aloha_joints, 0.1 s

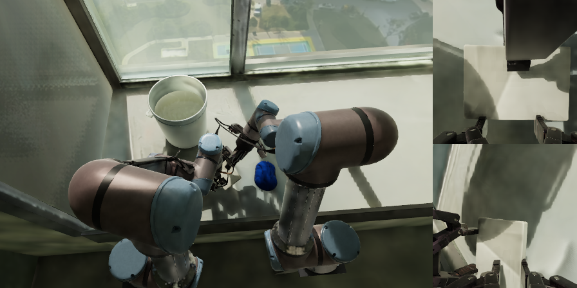R joints 92 -70 125 -121 -60 -222, 359 -29 98, -38 48 -79, 48 -63 -61, 28. L joints -110 -101 -138 -30 90 -144, 311 48 84, 0 1 -100, -82 -57 0, 61. Camera -93 43 1121, 48 -2 -88, -7 -100 -2
[-1.922, -1.770, -2.413, -0.528, 1.564, -2.521, 0.69, 1.603, -1.216, 2.180, -2.114, -1.049, -3.869, 0.32]

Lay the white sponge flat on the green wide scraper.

[-1.981, -1.803, -2.366, -0.540, 1.563, -2.676, 0.69, 1.584, -1.198, 2.122, -2.014, -1.103, -3.996, 0.32]
